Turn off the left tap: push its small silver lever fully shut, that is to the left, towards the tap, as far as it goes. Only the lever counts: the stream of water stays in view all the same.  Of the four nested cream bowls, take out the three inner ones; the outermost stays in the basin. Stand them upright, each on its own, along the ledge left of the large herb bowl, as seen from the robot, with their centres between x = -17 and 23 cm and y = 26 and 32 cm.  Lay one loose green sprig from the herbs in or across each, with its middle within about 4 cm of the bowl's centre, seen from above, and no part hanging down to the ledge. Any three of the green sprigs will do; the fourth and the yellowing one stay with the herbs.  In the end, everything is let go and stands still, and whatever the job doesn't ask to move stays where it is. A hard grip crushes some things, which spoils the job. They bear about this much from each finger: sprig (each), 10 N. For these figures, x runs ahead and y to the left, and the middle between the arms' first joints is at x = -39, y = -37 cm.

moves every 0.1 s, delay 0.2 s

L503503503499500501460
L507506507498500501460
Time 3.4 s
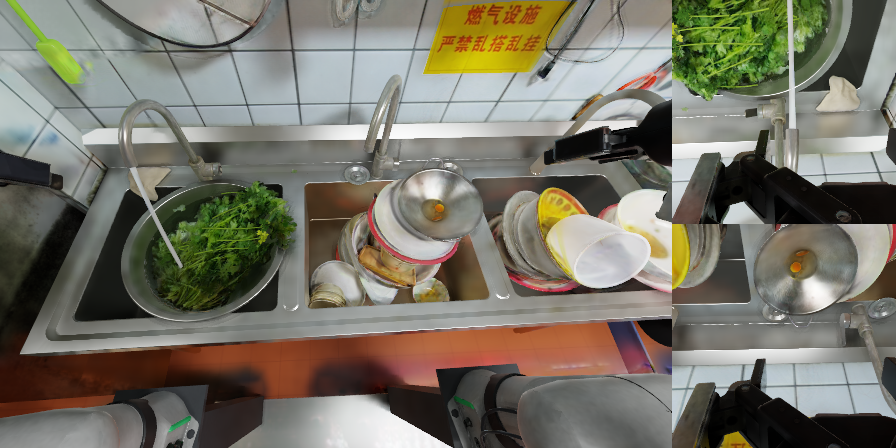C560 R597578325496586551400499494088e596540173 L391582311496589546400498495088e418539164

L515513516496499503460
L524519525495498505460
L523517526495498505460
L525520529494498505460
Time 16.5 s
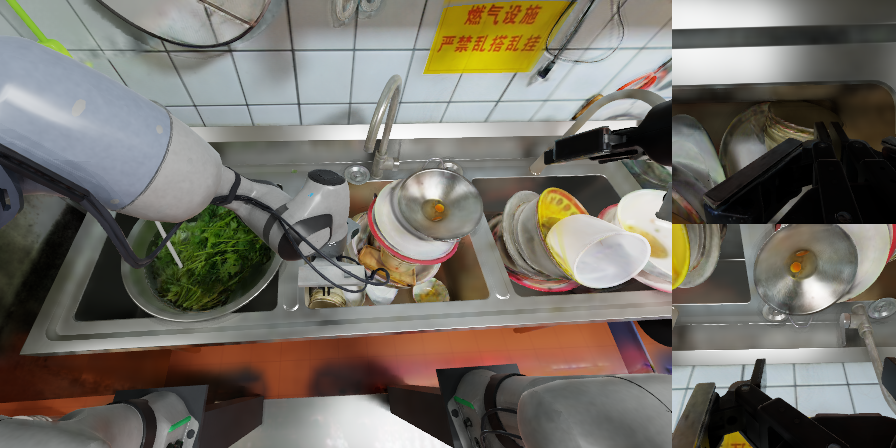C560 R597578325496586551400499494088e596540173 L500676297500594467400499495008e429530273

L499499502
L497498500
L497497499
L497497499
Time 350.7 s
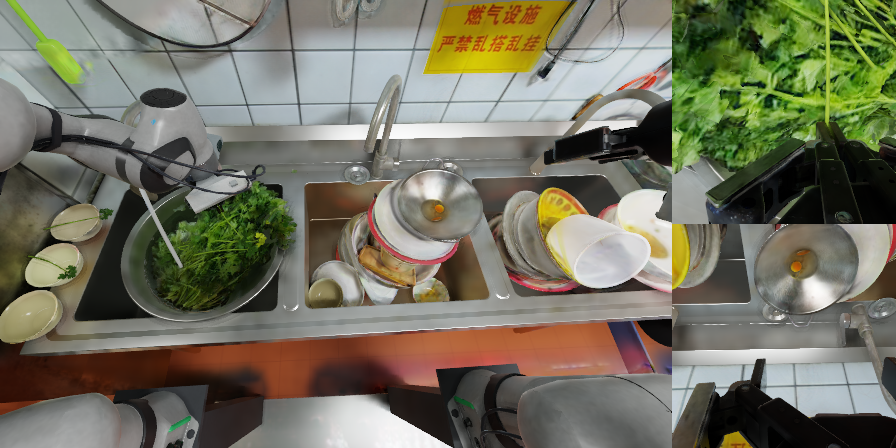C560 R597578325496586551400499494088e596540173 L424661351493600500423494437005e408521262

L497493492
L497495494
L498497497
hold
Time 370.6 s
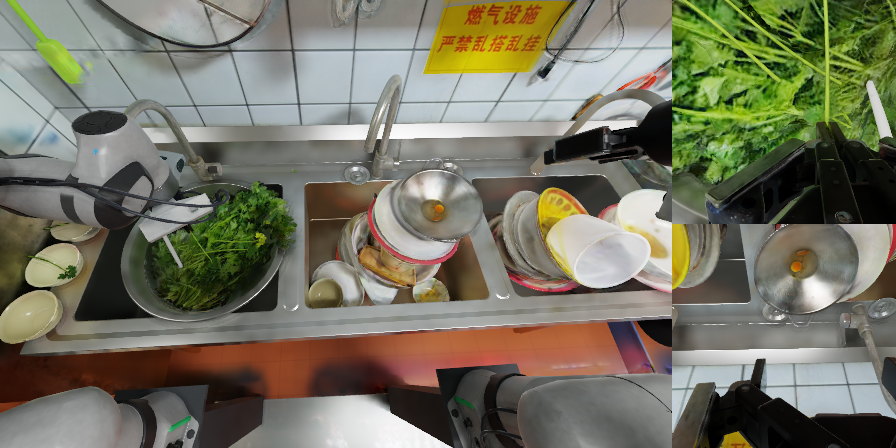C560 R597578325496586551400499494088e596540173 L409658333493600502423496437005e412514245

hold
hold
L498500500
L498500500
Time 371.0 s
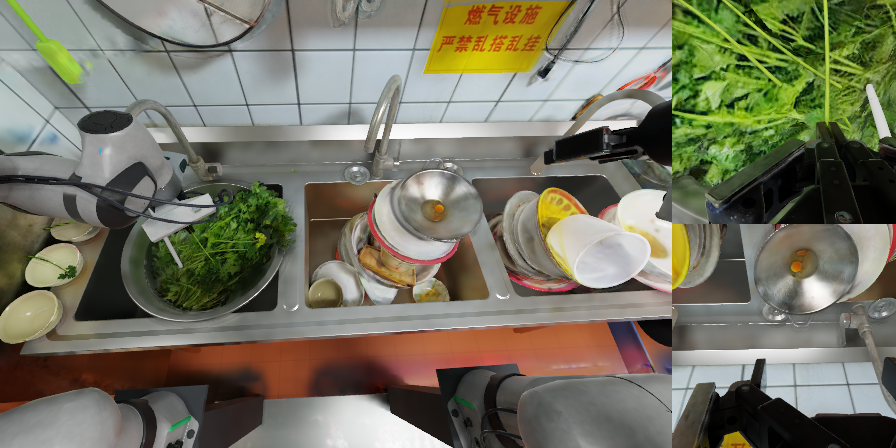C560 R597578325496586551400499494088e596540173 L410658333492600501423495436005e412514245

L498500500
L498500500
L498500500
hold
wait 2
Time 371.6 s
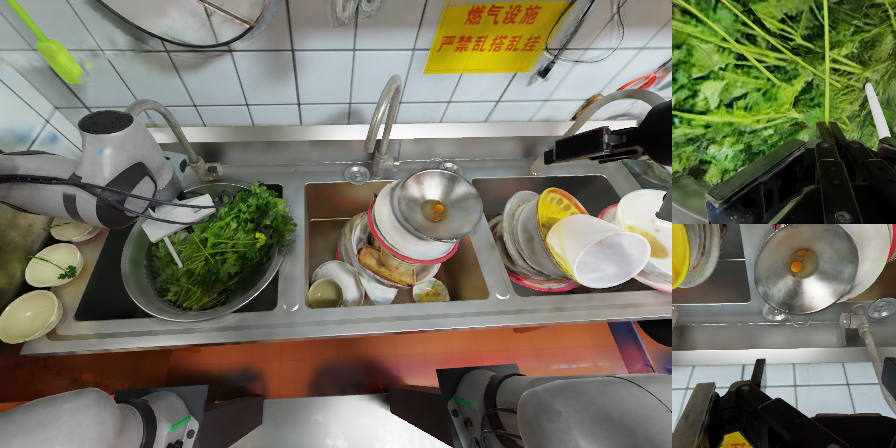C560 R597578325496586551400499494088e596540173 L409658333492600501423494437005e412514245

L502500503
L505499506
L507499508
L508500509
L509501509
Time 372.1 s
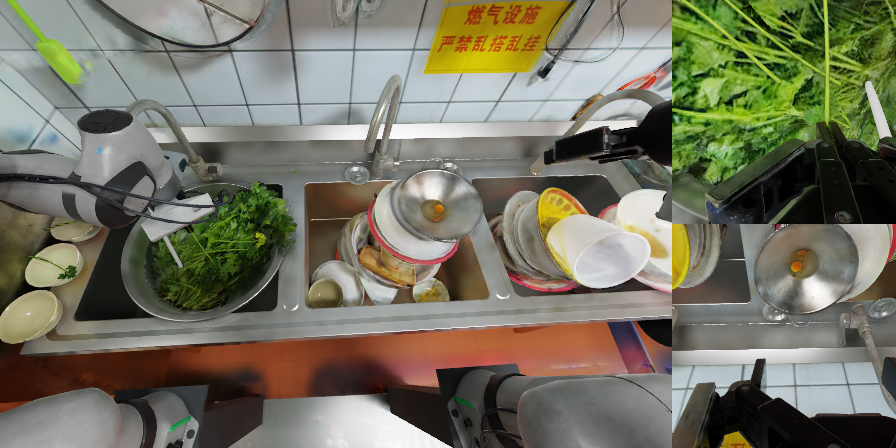C560 R597578325496586551400499494088e596540173 L409657333492600502423494437005e412514245

L509501509
L508501507
L506501505
L504501502
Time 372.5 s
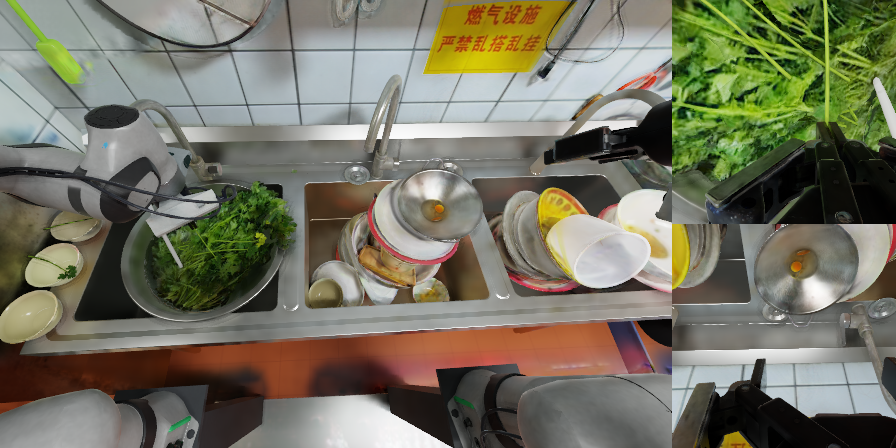C560 R597578325496586551400499494088e596540173 L411657336491600502423494437005e411515247

L503501501
L503501500
L503501500
L503500500
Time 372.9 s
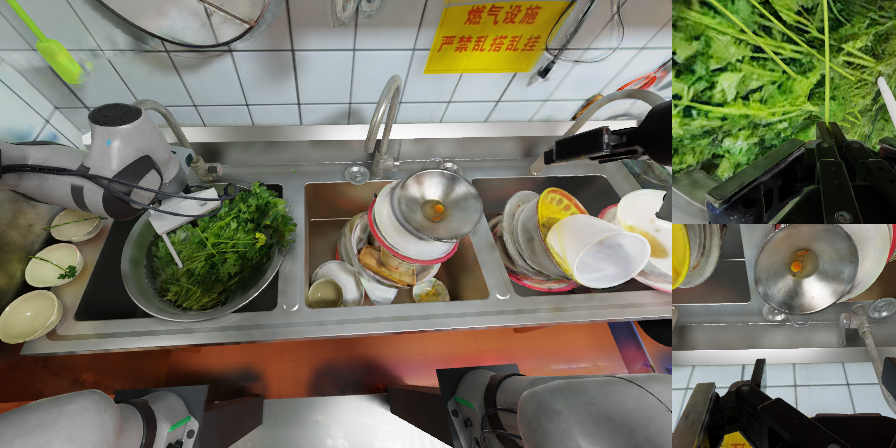C560 R597578325496586551400499494088e596540173 L411657337492600501423494437005e411515248

L502500500
L502500500
hold
hold
L503500503
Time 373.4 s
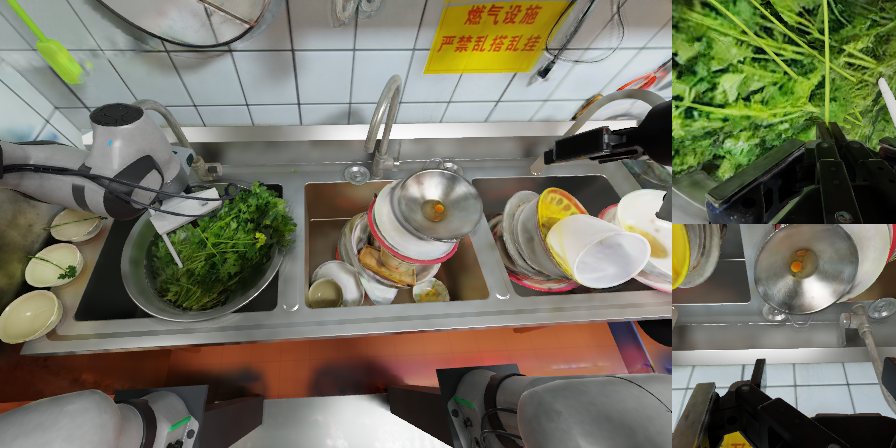C560 R597578325496586551400499494088e596540173 L412657337492600501423494437005e411515248

L504500506
L505500508
L506500509
L506500509
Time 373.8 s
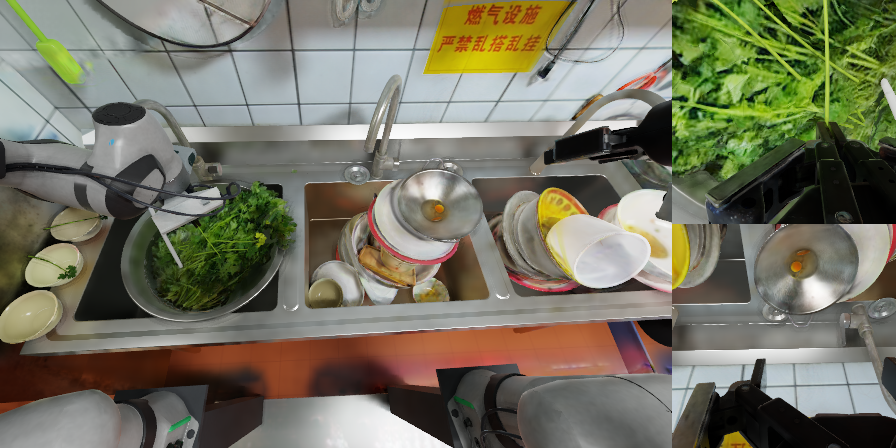C560 R597578325496586551400499494088e596540173 L413657337492600501423494437005e411515248

L506500509
L505500507
L503500504
L502500502
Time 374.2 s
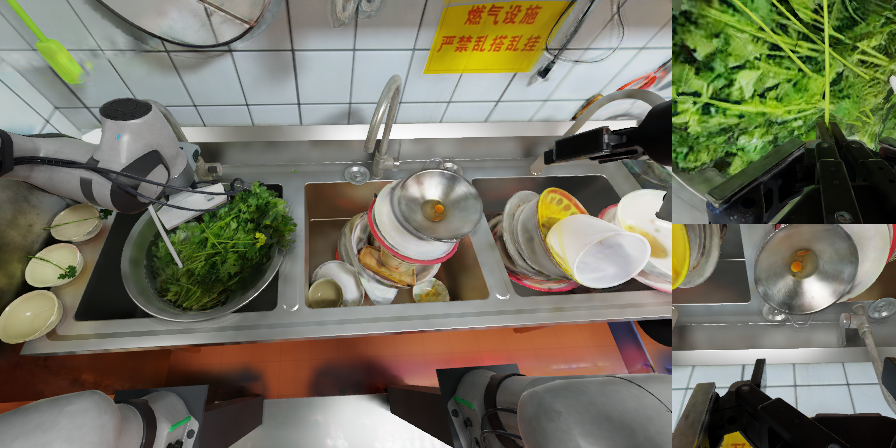C560 R597578325496586551400499494088e596540173 L415657340492600501423494437005e411516250

L500500500
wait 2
L502500503
L504500505
L506500507
L507500509
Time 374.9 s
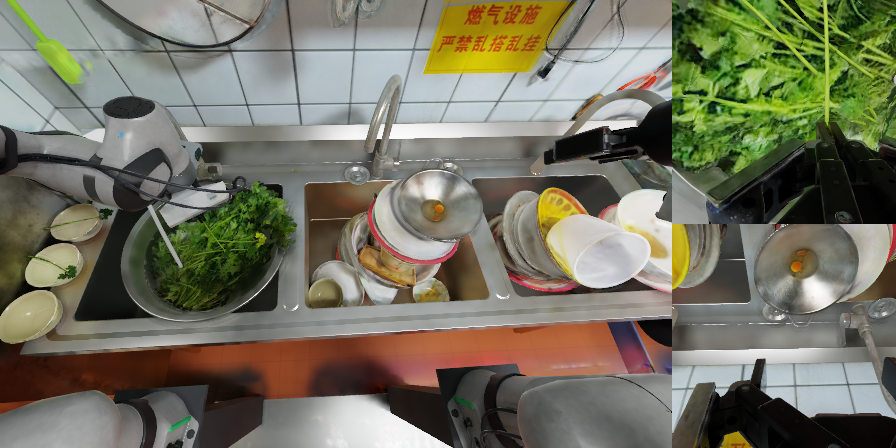C560 R597578325496586551400499494088e596540173 L415657341492600501423494437005e410516251

L507500509
L507501509
L505501507
L503501505
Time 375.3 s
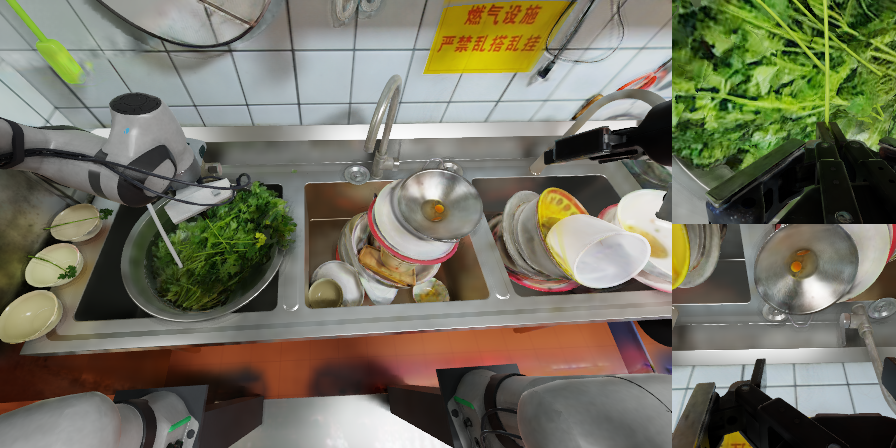C560 R597578325496586551400499494088e596540173 L417657343491600501423494437005e410517252

L502501503
hold
hold
hold
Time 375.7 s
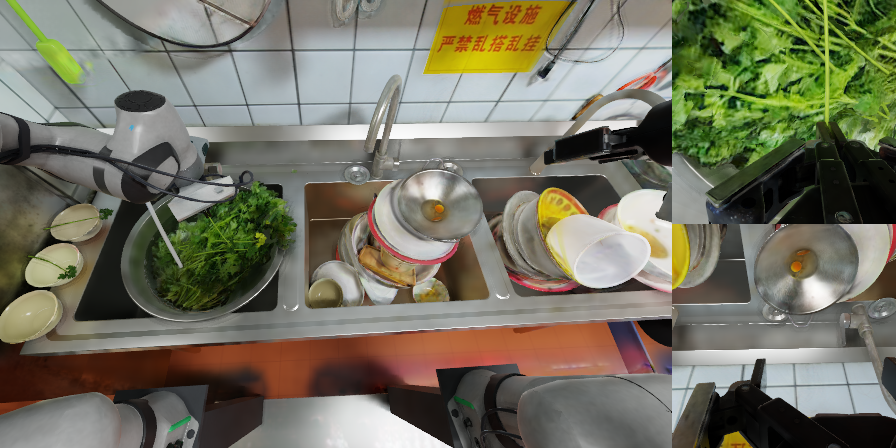C560 R597578325496586551400499494088e596540173 L418657344492600501423494437005e410517254

hold
L503500503
L505500506
L506500508
L507501509
L507501509
L506501508
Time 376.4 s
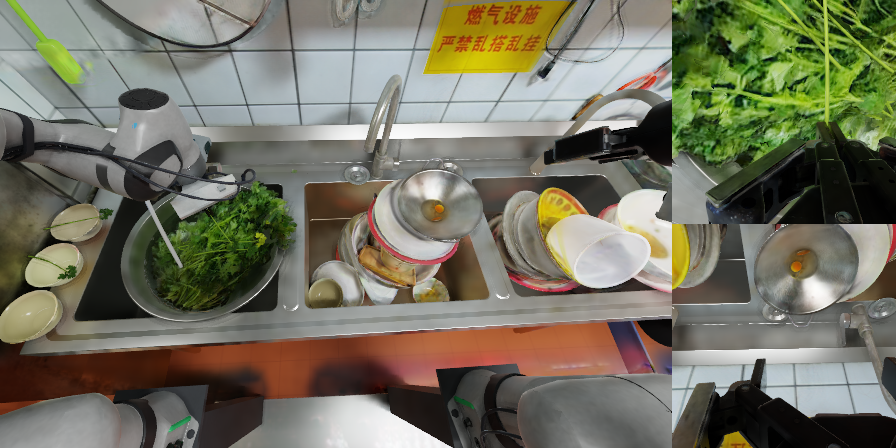C560 R597578325496586551400499494088e596540173 L419657346491600501423494437005e410517254

L505501506
L503501504
L501500502
hold
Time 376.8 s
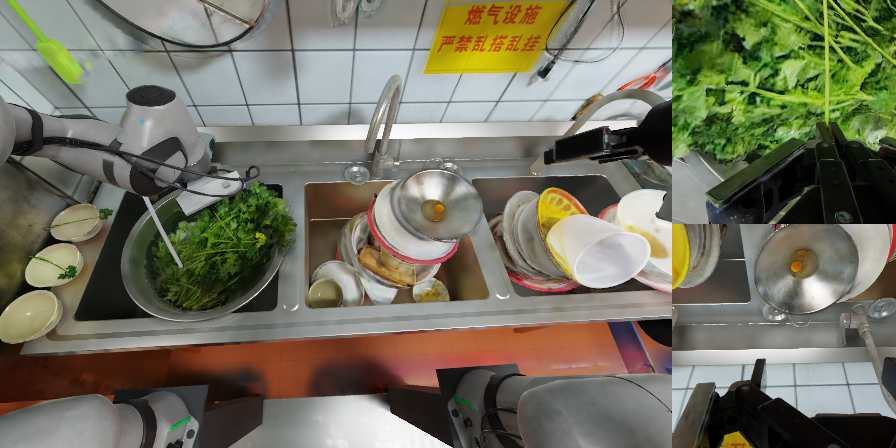C560 R597578325496586551400499494088e596540173 L421657348492600501423494437005e410518256

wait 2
L502500503
L504500506
L506500508
L507501509
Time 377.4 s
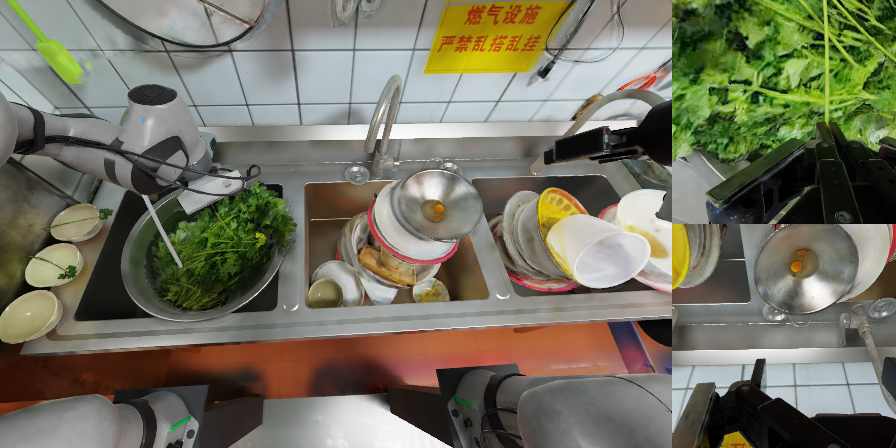C560 R597578325496586551400499494088e596540173 L422657348492600501423494437005e410518257

L508501509
L507502509
L506502507
L503501504
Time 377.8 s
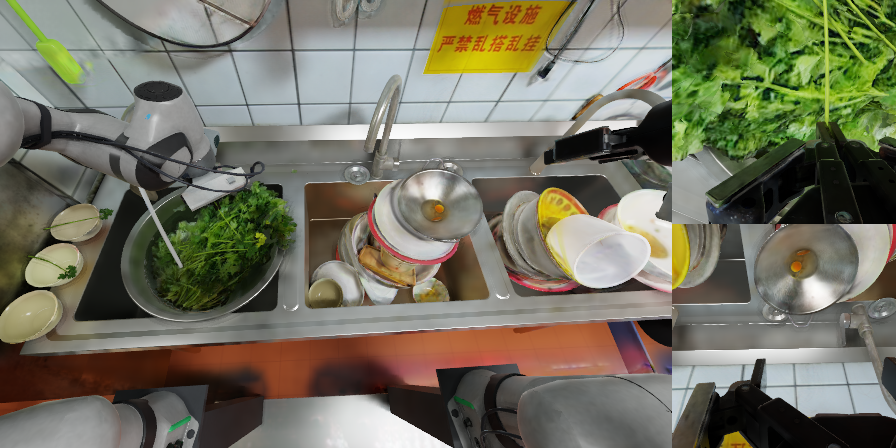C560 R597578325496586551400499494088e596540173 L423656351492600501423494437005e410519258

L502501502
hold
hold
L502500503
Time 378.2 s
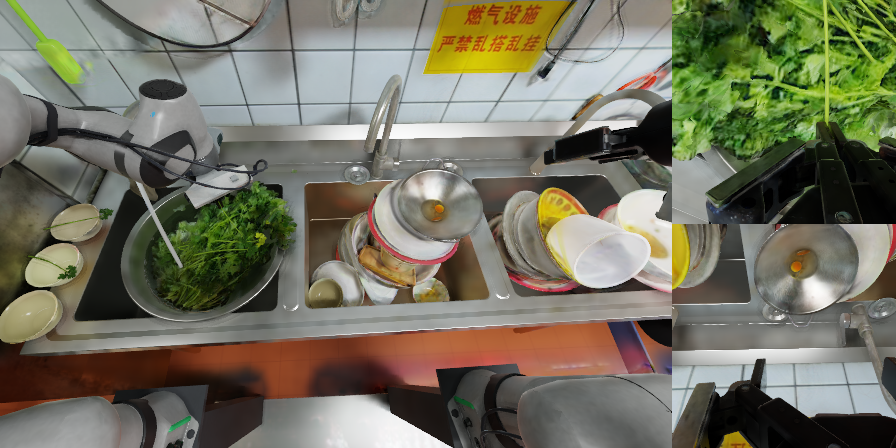C560 R597578325496586551400499494088e596540173 L425657352492600501423494437005e410520260

L504500506
L506501508
L507501509
L507502509
L507502509
L505502507
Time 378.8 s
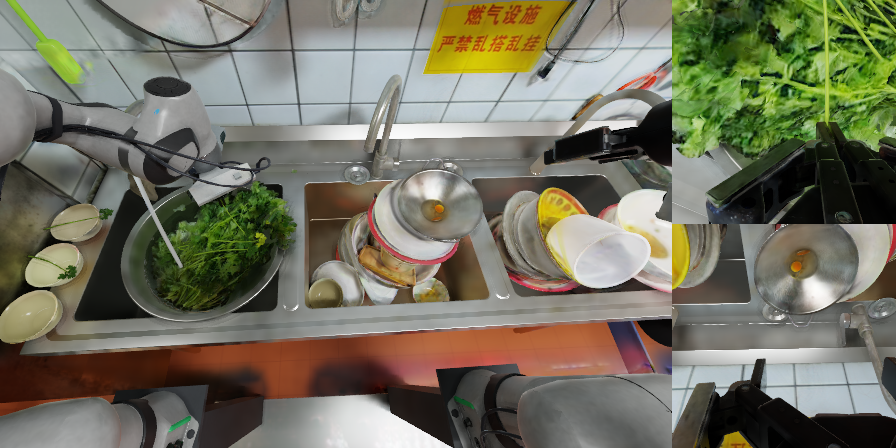C560 R597578325496586551400499494088e596540173 L426657354492600501423494437005e410520261

L503501505
L501501503
hold
hold
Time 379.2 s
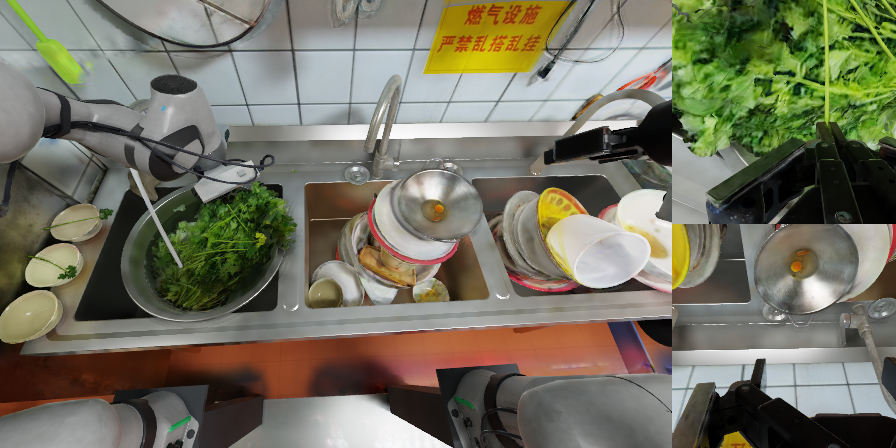C560 R597578325496586551400499494088e596540173 L428657356492600501423494437005e410521263

hold
L502501503
L504501506
L505501508
L506501509
L506501509
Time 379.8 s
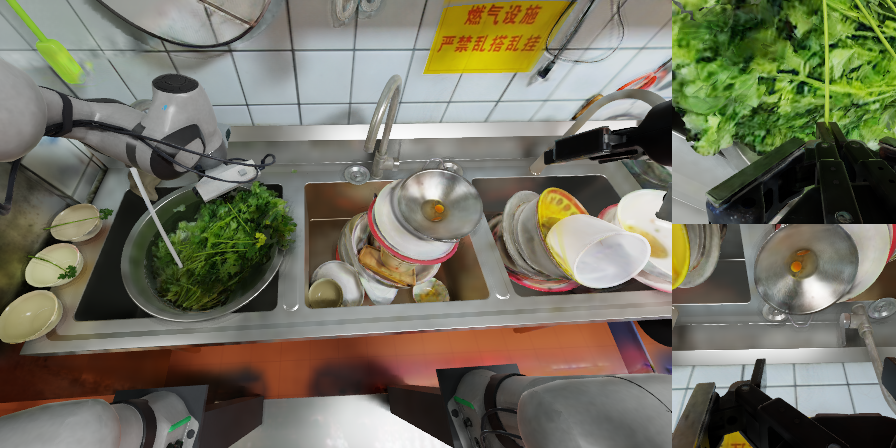C560 R597578325496586551400499494088e596540173 L429657357492600501423494437005e410522264

L506501509
L504501507
L502501505
L501501503
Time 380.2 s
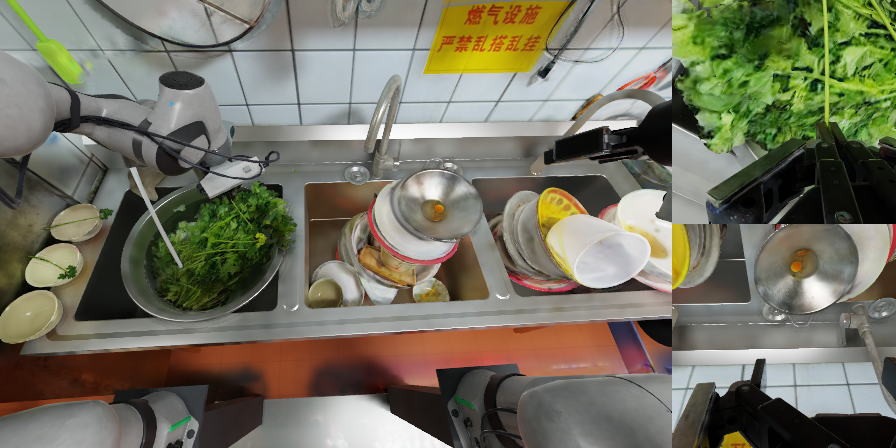C560 R597578325496586551400499494088e596540173 L431657359492600501423494437005e410523265

hold
hold
hold
L501500503
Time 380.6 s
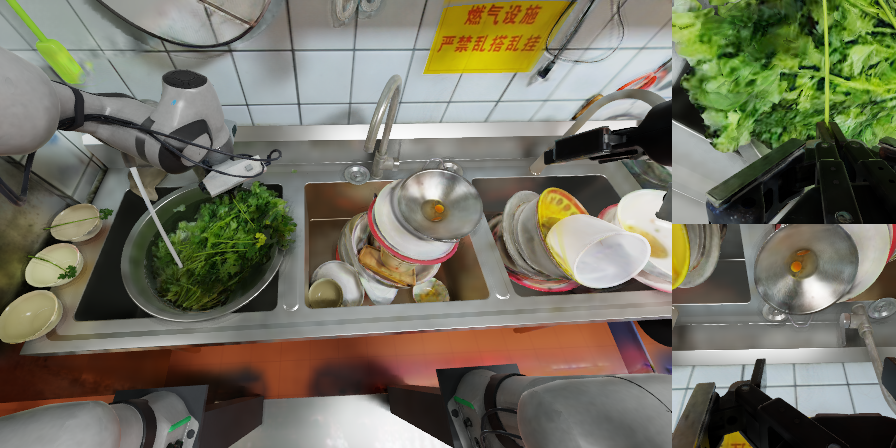C560 R597578325496586551400499494088e596540173 L431657360492600501423494437005e410523266

L503500506
L506501508
L507501509
L507502509
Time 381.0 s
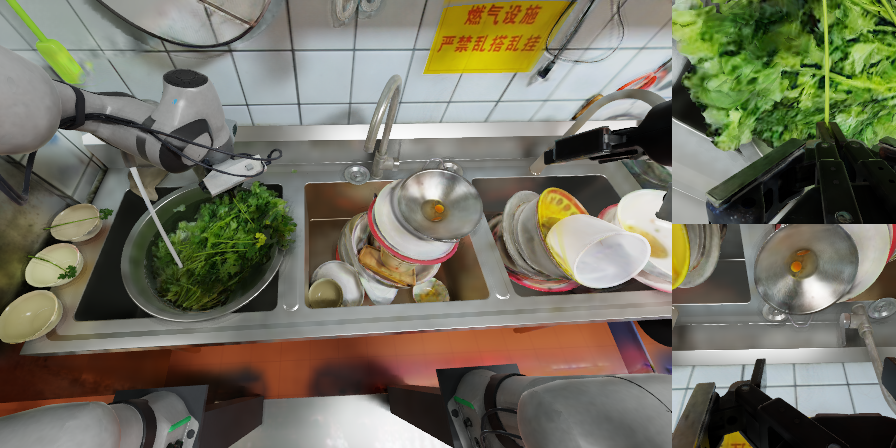C560 R597578325496586551400499494088e596540173 L432657360492600501423494437005e410524267

L507502509
L505501507
L503501505
L501500502
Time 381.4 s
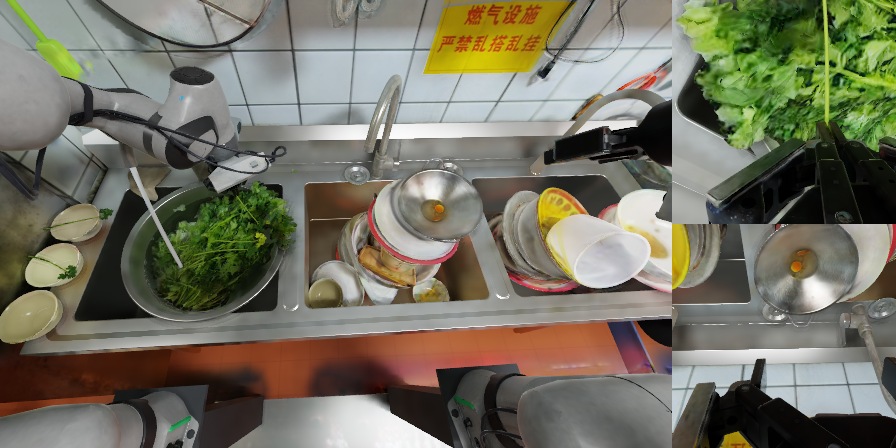C560 R597578325496586551400499494088e596540173 L434657363492600501423494437005e410525269

hold
hold
hold
L501504501
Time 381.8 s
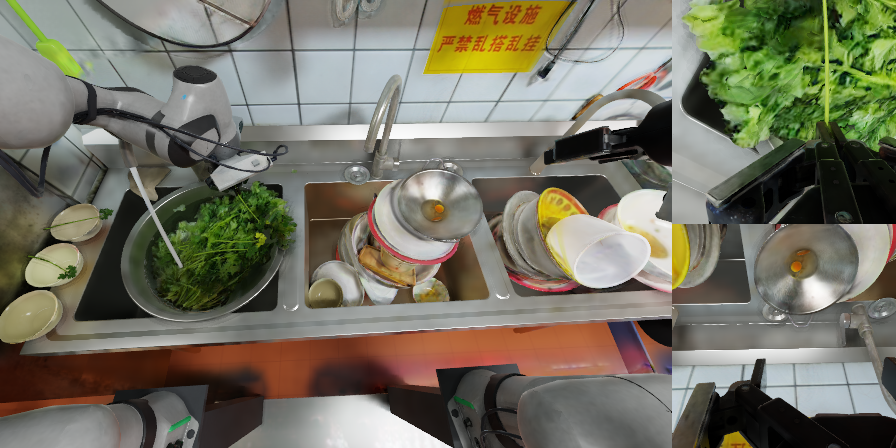C560 R597578325496586551400499494088e596540173 L434657364492600501423494437005e410525270

L502507502
L503510503
L504511504
L504512505
L504511505
L504510505
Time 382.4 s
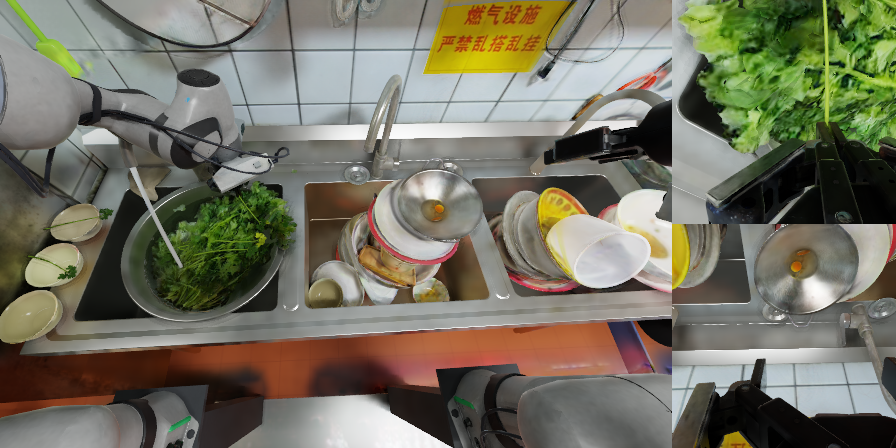C560 R597578325496586551400499494088e596540173 L434659364491600500423493437005e410526271

L504507505
L504505504
L504503504
L504502503
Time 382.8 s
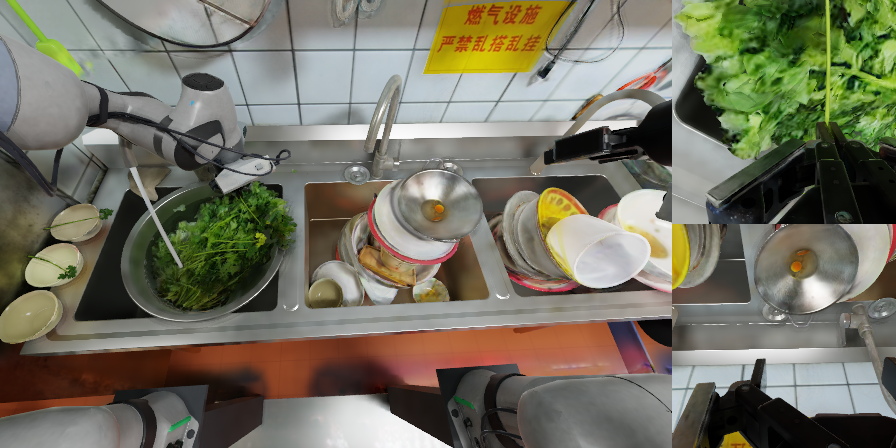C560 R597578325496586551400499494088e596540173 L434662364491600500423492437005e410528273

L504502503
L504502503
L503502503
L502501501
hold
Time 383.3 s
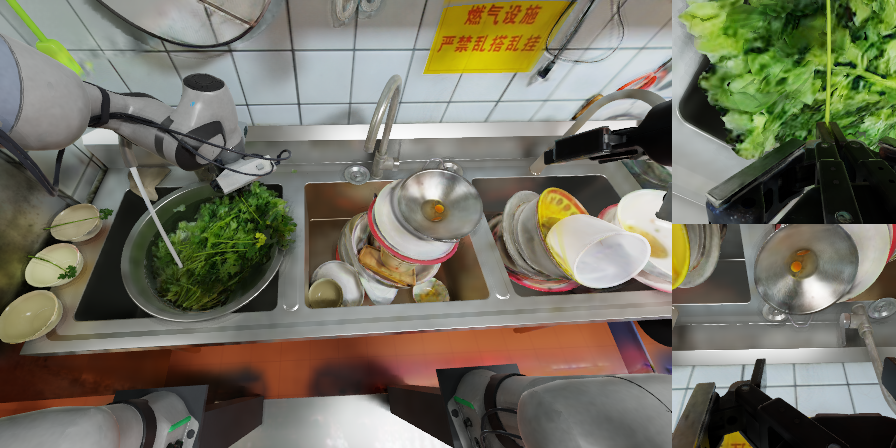C560 R597578325496586551400499494088e596540173 L435662365491600501423494437005e410528273

hold
hold
hold
hold
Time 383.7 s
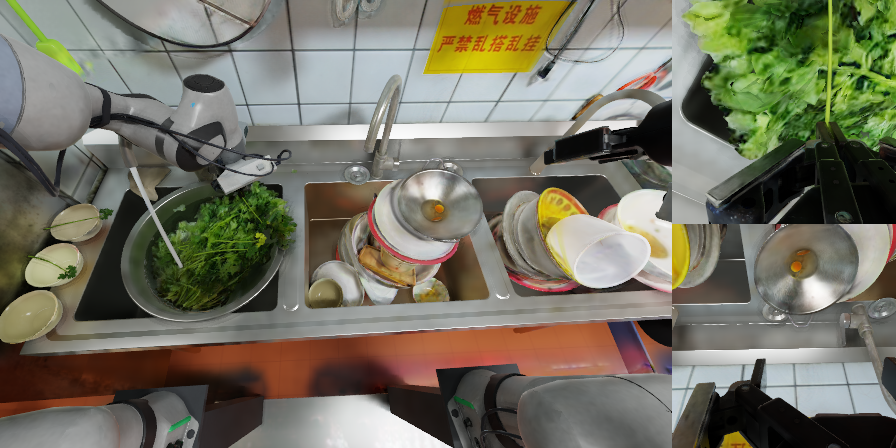C560 R597578325496586551400499494088e596540173 L436662365492600501423494437005e410528273

L499500498
L499500498
L499500498500500500514
L499500498500500500510
